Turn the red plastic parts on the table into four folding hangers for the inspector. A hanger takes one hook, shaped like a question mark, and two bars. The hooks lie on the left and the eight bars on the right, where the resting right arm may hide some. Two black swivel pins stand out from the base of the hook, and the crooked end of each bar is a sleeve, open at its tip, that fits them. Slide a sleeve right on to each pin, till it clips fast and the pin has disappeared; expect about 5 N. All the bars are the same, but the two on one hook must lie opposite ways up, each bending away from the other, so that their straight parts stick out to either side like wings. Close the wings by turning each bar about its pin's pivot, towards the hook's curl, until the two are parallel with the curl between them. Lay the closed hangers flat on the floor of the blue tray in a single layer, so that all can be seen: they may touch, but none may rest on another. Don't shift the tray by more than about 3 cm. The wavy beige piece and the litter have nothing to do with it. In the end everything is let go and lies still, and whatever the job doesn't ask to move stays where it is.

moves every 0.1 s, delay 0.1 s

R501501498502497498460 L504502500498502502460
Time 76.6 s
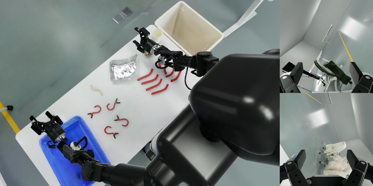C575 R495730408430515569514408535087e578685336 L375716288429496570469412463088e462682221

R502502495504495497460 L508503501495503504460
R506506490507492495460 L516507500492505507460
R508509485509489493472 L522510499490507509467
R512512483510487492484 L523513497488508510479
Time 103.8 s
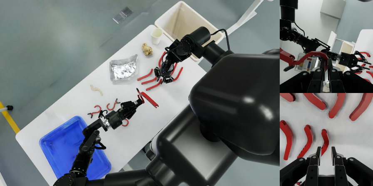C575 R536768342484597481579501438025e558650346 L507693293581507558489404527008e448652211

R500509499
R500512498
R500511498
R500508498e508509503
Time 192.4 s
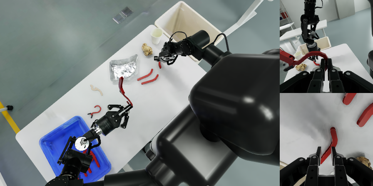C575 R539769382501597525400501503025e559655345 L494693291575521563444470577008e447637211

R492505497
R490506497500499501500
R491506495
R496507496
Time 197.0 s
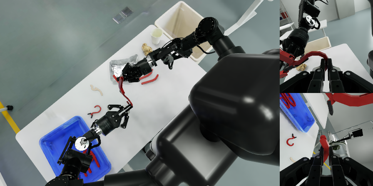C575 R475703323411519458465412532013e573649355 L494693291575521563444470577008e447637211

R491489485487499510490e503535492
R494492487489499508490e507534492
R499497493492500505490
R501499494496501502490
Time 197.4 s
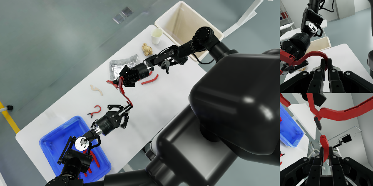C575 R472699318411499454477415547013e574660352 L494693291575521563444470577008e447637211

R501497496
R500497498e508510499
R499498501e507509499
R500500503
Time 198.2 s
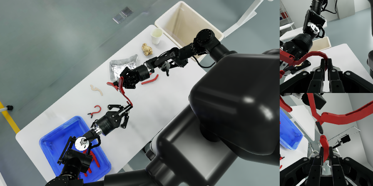C575 R473698316411497455478415549013e576664351 L494693291575521563444470577008e447637211

R505499496497499498490
R504498496e510507500
R503498496e511509499
R504500497
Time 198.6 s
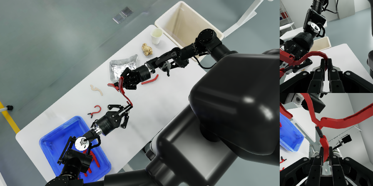C575 R474697315411497454476417551013e578665352 L494693291575521563444470577008e447637211

R505500496
R504499496
R504498496
R504498496
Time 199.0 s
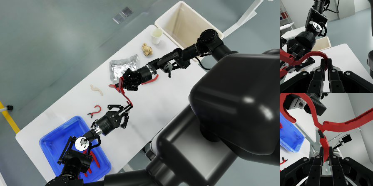C575 R476697313411497454476417551013e581666352 L494693291575521563444470577008e447637211

R503499496e508507499
R503499496e509509498
R504499496
R505499495
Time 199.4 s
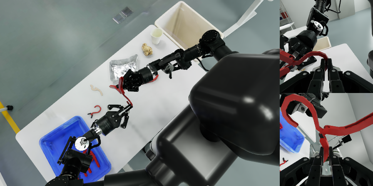C575 R477697312411497454476417551013e583667352 L494693291575521563444470577008e447637211

R505500495
R505500494
R505500494
R505500493
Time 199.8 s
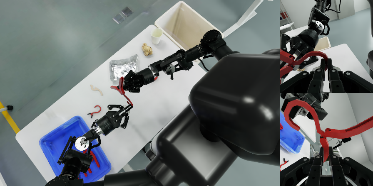C575 R478696311411497455477417551013e584668352 L495693291575521563444470577008e447637211

R505500493
R504501494e506506498
R503501495e505506498
R502501496
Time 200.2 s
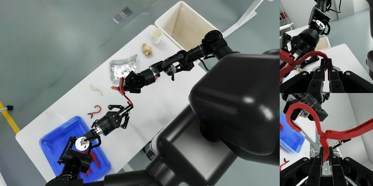C575 R479696310410497456477417551013e586668352 L495693290575521562444470578008e447637211

R502501495
R502501495
R502501496
R502500496
R502500495
R501500498499499500514
R499499502500499500514
R503500504500500500527
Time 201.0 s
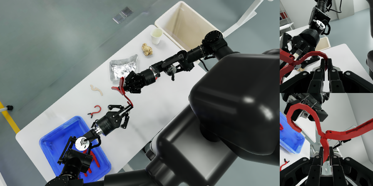C575 R479696310411497455477417551019e586669352 L495693291575521563444470577008e447637211

R507499505500500500519
R505496508505501505528
R500493511511502509520
R494489515514504511530
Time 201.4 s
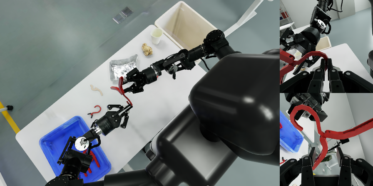C575 R481695312411495455481414547053e588668352 L494693291575521563444470577008e447637211

R491486516515504512521e503507497
R489485513514504512520e501510495
R489488511513504511511
R487489504514503511506
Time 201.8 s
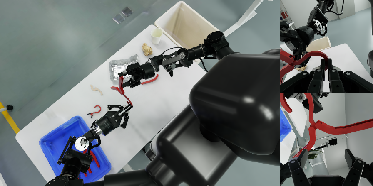C575 R477689319410488459501403525085e587671351 L494693291575521563444470577008e447637211

R484490500515504512500
R485492493514503512500e490517487
R486495489514503512500e491521484
R492500489513504512500
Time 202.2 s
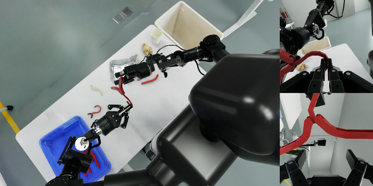C575 R471685317410482460520402501086e583674348 L494693291575521563444470577008e447637211

R496501488513503512500
R504504485507502506500
R511507481e513516490
R517509477e519519489
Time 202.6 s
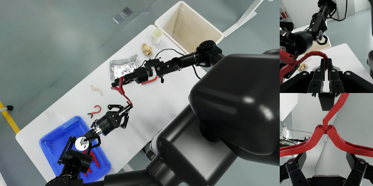C575 R473686310411477460530405488086e583679344 L495693291575521563444470577008e447637211

R520511475
R520511474
R518510475
R512508483
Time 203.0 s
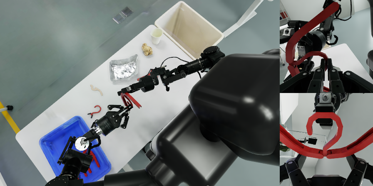C575 R479689302411477460530405489086e589684341 L495694291575522563444470577008e447637211

R510506487e512512489
R509505488e512512488
R508505489
R506503490
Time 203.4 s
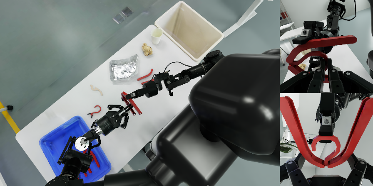C575 R483691297411477460529405489086e593687337 L494693291575521563444470577008e447637211

R504502493
R503502495500500500492
R503502495501500500492e506507492
R504502494500499500495e507508490
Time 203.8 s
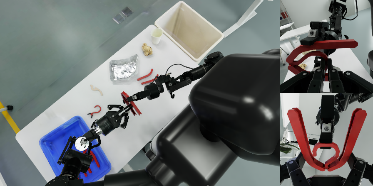C575 R485692294411478460529405488080e594689336 L494693291575521563444470577008e447637211

R504501495
R503501495
R502501497500501500489
R502501497500500500489
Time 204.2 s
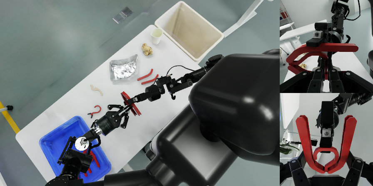C575 R486693292411477460529405489076e596690334 L494693291575521563444470577008e447637211

R501500498500500500493
hold
hold
hold
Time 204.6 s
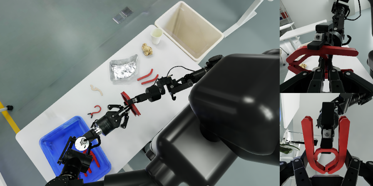C575 R487693292411477460529405489073e596691333 L494693291575521563444470577008e447637211

R500499498500500500506
R501500499500500500514
R501500499500499500514
R508502506500500500510 L493498494
R514504513 L486496488
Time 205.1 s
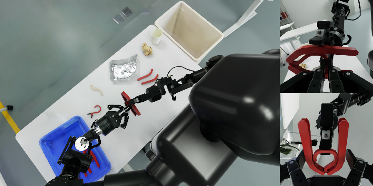C575 R488693292412477460530405489086e598690334 L494693290575521562444470577008e447636210

R517508518500502497500 L478500486498499503494
R517510519499504494500e526497500 L475505486497498507494
R515514520498507490500e529497497 L475509487496498509494
R514518520497508487500 L475512487495498510494
